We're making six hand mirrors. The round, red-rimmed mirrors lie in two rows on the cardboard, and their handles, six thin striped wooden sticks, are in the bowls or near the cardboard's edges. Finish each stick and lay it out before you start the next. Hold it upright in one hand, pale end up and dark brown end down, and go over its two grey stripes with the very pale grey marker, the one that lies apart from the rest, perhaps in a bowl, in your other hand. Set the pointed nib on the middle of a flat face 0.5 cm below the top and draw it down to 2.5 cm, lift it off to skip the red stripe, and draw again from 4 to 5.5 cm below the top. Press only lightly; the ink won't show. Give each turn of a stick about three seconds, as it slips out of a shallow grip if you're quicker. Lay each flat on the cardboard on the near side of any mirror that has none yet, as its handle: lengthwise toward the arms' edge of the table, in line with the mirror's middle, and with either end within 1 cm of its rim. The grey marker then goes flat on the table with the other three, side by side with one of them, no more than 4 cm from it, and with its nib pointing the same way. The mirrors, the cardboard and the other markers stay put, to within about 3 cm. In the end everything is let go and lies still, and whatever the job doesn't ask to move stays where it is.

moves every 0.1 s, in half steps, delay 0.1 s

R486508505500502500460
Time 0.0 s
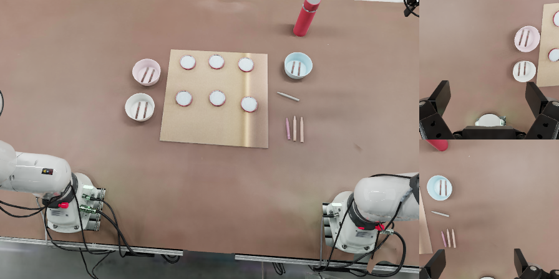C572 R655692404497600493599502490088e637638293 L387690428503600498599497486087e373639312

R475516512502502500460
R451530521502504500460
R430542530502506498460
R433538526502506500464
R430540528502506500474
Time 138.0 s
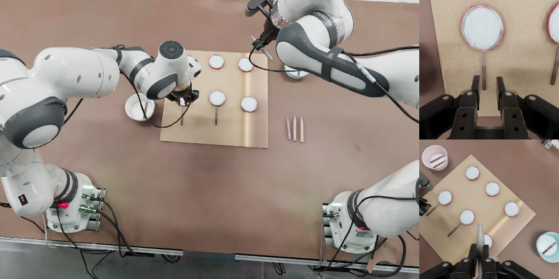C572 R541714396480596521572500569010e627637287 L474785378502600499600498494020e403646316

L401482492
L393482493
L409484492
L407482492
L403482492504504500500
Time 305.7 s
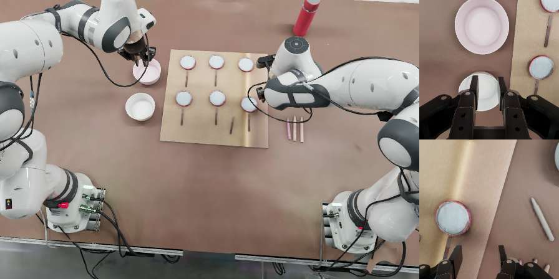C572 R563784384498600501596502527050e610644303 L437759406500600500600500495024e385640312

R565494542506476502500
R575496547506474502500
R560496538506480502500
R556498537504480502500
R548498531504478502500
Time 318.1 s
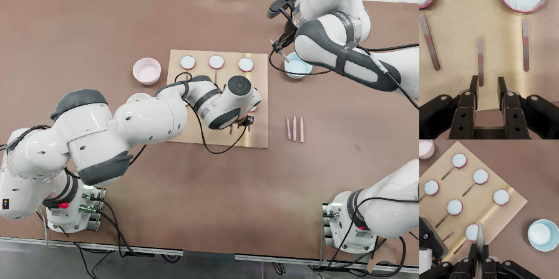C572 R557722399481597517574503567009e631637286 L527796359505600503598496482024e436670303

R469472520506506496491 L504522498
R473478520506506496491 L506516498
R475482520504506496491 L506508500
R477486519504506496491 L504502500
R477486519506506496491
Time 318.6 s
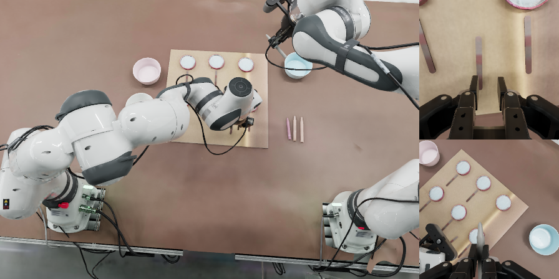C572 R553716399479596519574503567009e631637286 L528799359504600502598496482024e438672304

R477486519506506496491 L498496498
R477486519506506496491 L496496496
R481490519506506496491 L496496496
R485496519504506496491 L496496496
R487500519504506496491 L496496496
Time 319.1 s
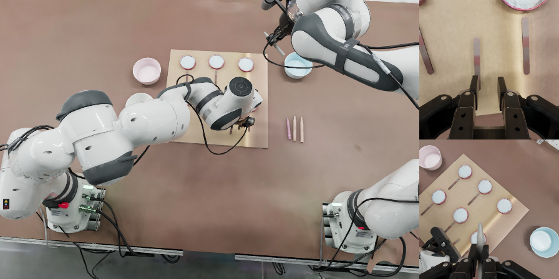C572 R551714399478595520574503567009e631637286 L528799359505600502598496482024e438672304

R489500519504506496491 L496496496
R489500519504506496491 L496498496
R489500519504506496491 L496496496
R489502517504504496491 L496496496
R489504517 L496496498
R493506514 L498496498
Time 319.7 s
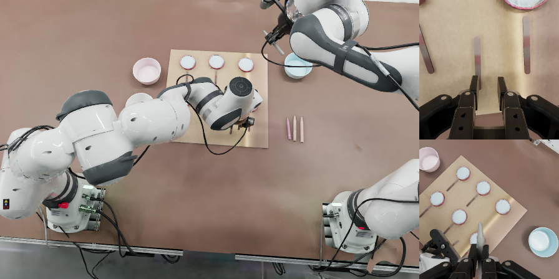C572 R550713400480595522576501565009e630637286 L528799359504600502598496482024e438672304

R497506512
R501504510
R502500504
hold
R500496498
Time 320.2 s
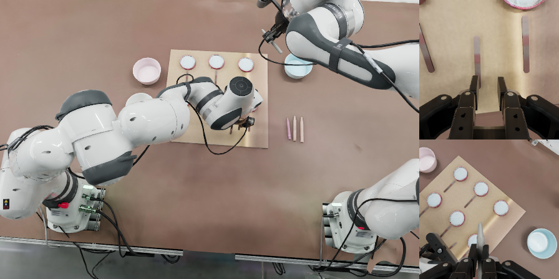C572 R549714402481596522576500565009e628637288 L528798359504600502598496482024e438672304

R500498496
R502498496
R502498496
R502498496
R502498496
R502498496
R502498496
R502498496
R502498496
R502500496
R502500496
R502502496
R504502496
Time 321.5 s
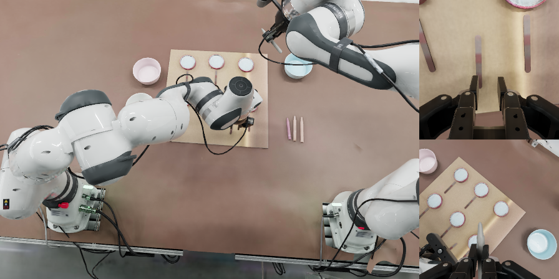C572 R549714402481595523576500565009e628637288 L528799359504600501598496482024e438671304

R504502496
R502502498
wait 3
L494514498500500502500
L490524497498500504500
L490524497
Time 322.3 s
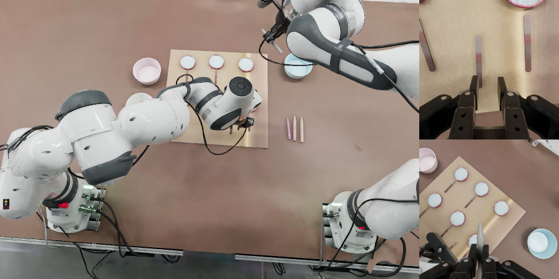C572 R549714402481596523576500565009e629637288 L527799358504600501598497482024e438671304

L492528497
L494532498498502504500
L496532498
L498532500
L500532500498500504500
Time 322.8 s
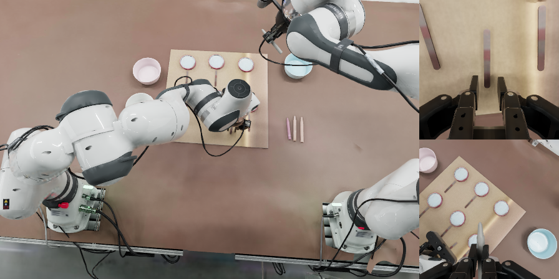C572 R549714402481596523576500565009e629637288 L524802357501600500598499482024e438672304

L502528502
L502526502
L504524502
L504522502
L506520502
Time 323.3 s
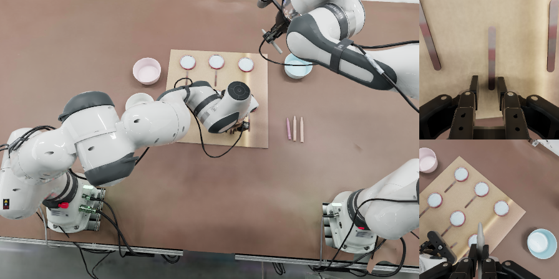C572 R549714402481596523576500565009e629637288 L523805357499600500598501481024e439673304

L506518504
L508516503
L508516503
L508516503
L508516503
L508514505
L510510505
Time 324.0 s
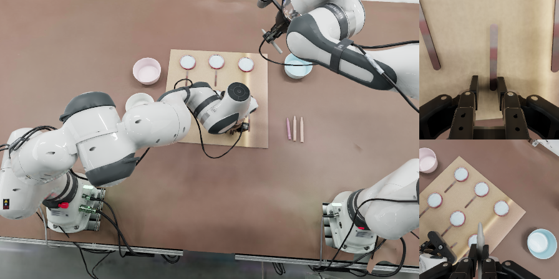C572 R549714402481595523576500565009e629637288 L522806356499600500598501482024e439673304

L508510505
L508510505
L506510506
L504510504
L502510502
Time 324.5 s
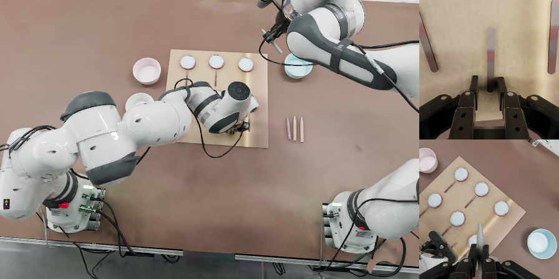C572 R549714402481595523576500565009e629637288 L523806357500600499598500482024e439674304

L502510502
L502510502
L502510502500500502485
L500510502500500502485
L500510500500500502487
L500510498
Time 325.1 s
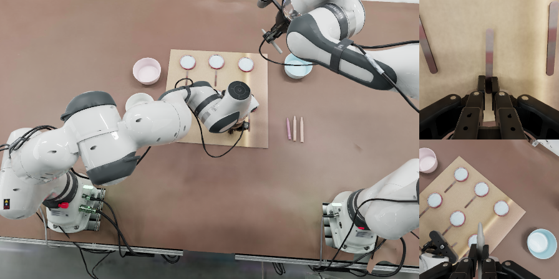C572 R549714402481595523576500565009e629637288 L524806357500600500598500482009e439674304

L498510498
L498510498
L498510498
L498510498
L498510498
L498510498
L498510498
L498510498
L498510498
L498510498
L498510498
L498510498
L498510498
L498510498
L498508498500500502491
L498506498500500502491
L498500498500500502492
L498496498500500502493
L498478498500500502493
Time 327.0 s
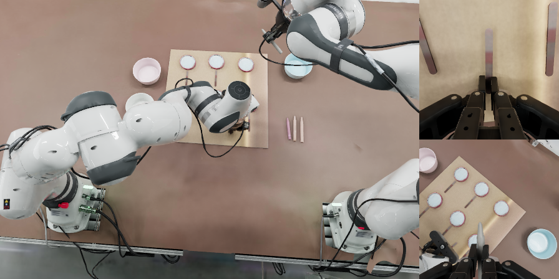C572 R549714402481595523576500565009e629637288 L524806357500600500598500482007e439674305

L498462498500500502493
L496444498
L494430496
L490416495496506500493
L484408495494512496493
L480406493492522493493
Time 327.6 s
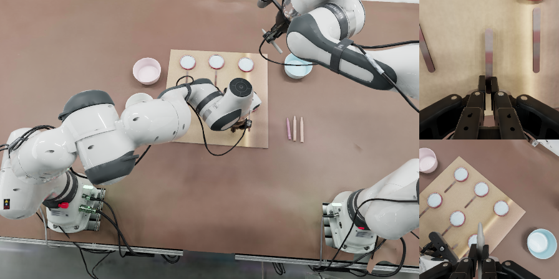C572 R549714402481595523576500565009e629637288 L527801358502600499598498480007e438672305

L475408492487528487493
L471412488483534483493
L469414482481538479493
L469414482480540475493
L471414482482540473493
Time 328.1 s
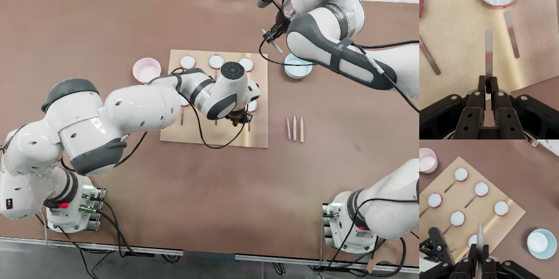C572 R549714402481595523576500565009e629637288 L527790359511599493592487464007e432666308

L469414484484540471493
L469416486486540469493
L467418486488540469493
L465420488490540469493
L463420488490538467493
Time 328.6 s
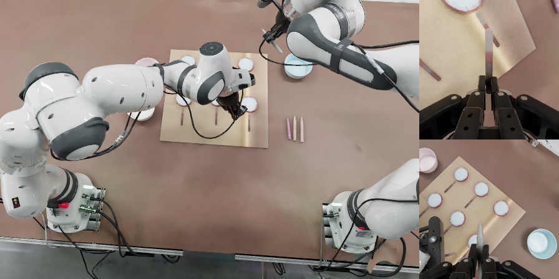C572 R549714402481595523576500565009e629637288 L526778361528593478573464442007e423658315

L463420488490538467493
L459422491492538466493
L459422493494538464493
L458424497494538462493
L458426497496538462493
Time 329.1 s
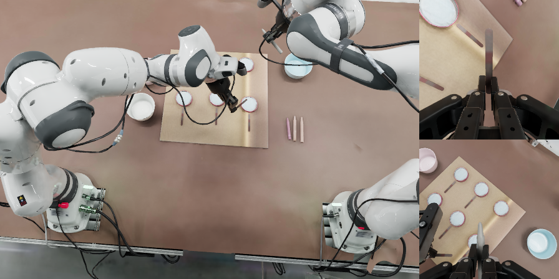C572 R549714402481595523576500565009e629637288 L523768365543584467547448428007e415654320

L456430499496536462493
L458430501498534460493
L458432501500534460493
L456434503499532458493
L456436503501530458493
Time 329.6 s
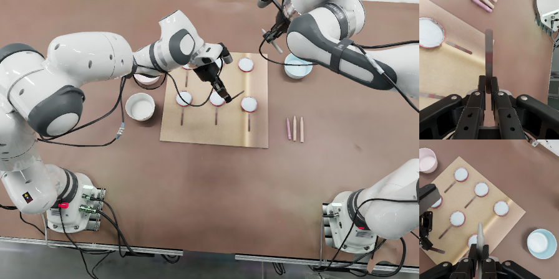C572 R549714402481595523576500565009e629637288 L519760371555571456515440421007e409653325

L458436505501530456493
L460436504503528456493
L462438504503528454493
R492500493498498500491 L464438508505526454493e464496526
R481498485498494500491 L467442510505524454493e466500530
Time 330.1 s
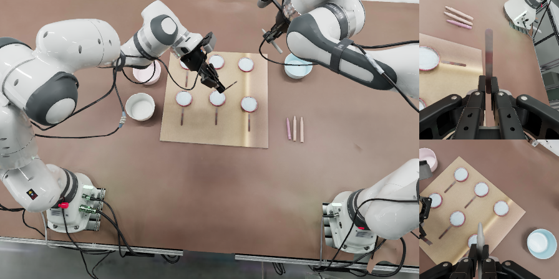C572 R549714402481595523576500565009e629637288 L512752376565555448484443419007e405653330

R458494467498492500491 L467444512505524454493
R437492450498492500491 L469446516505522452493
R422490437498492498491 L475450514505520456493
R416488431498494498491 L481456511504518462493
R417488429498496498491 L484458507504516466493
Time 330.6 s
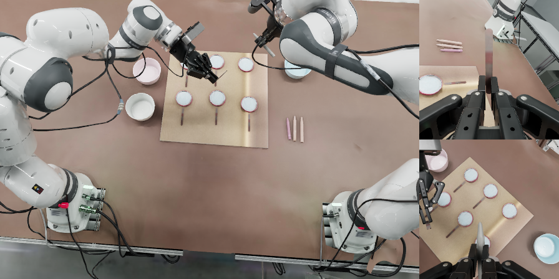C572 R541713396479595522572500570009e628637287 L506745382573538443459457419007e400655336

R422488433 L484456505504514466493
R426488436498498496491 L484456505504514466493
R432490442 L482458505504512468493
R453494459 L486464501503510476493
R460496466500500496491 L484462503502510474493
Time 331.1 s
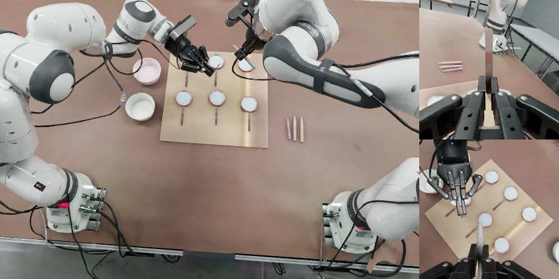C572 R525710384477595520568501573009e626637286 L503741386576525440447471420007e399658342

R466496472 L484460501504510472493
R468496472500500494491 L482458503504510470493
R477496477 L484466499503510478493
R481498481500500494491 L484466499501508478493
R485498485 L486466497503508478493
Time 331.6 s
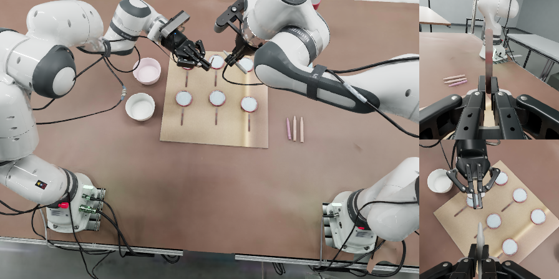C572 R519709379476595519566502575009e624637286 L500737390578515439441484421007e397660345

R487500485 L488466497503508478493
R489500485502500496491 L486466495503508478493
R491500487 L488468493501508482493
R491498487502500496491 L488470493501508482493
R489498487502498496491 L488468495501508482493
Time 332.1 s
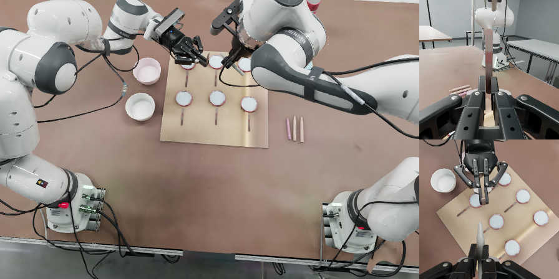C572 R516709377476595518565502576009e623637287 L499735392579506439439494421007e396663348

R489498487 L488470495501508482493
R493500490 L491472491499506488493
R496500492 L493476486498506494493
R498502494 L495478484496506496493
R500502494 L495478480496508498493
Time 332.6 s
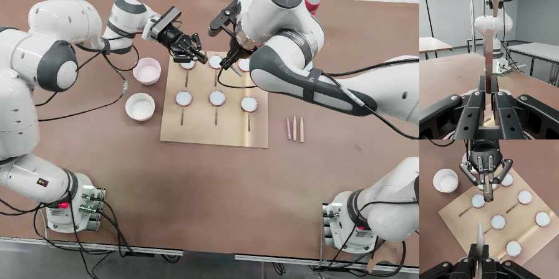C572 R515708376476595518564502577009e623637287 L498733394579502439439500421007e396665350

R500502494 L495478482498508498493
R500500496 L495484486
L495490490
L496496492
R504500502 L496498494
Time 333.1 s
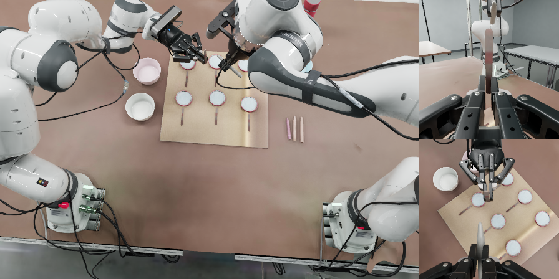C572 R514709375477596519564500577009e623638287 L498731392577499437437501423007e396665350

R504500504 L496500494
R504500502 L496500494
L496500494
L496498496
hold
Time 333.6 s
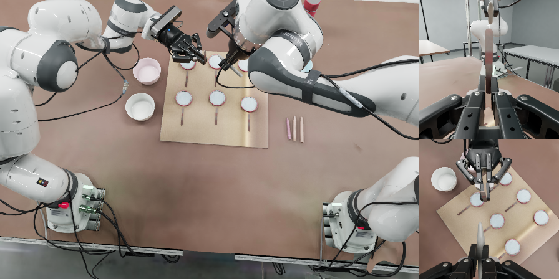C572 R515709376478596519564500576009e622638287 L497731392577500436436500423007e396664350

hold
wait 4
R492508506
R483518515
R473528524
R466532530
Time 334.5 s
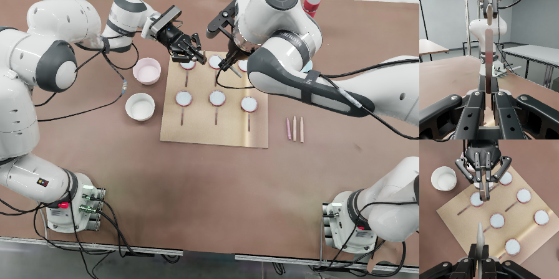C572 R515710376478596519564500576009e622638287 L497731391577500436436500423007e396664350

R462530534
R468522528
R472516526
R475512522
R477510519
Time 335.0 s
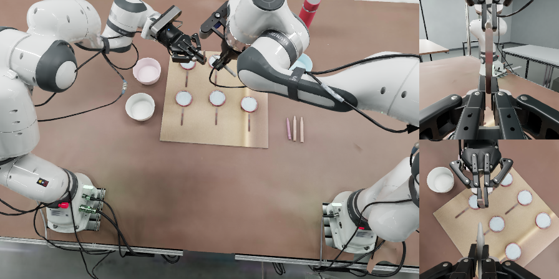C572 R511715379479596518565499576009e617639291 L497731391577500436436500423007e396664350

R479508517
R479508517
R479510517
R481508515
R483506515
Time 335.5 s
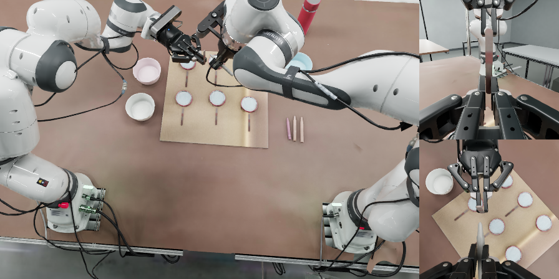C572 R509716381479596518565499576009e615640293 L497730391577500436436500423007e396664350

R483506513
R485502511
R487502511
R489500509
R489500509
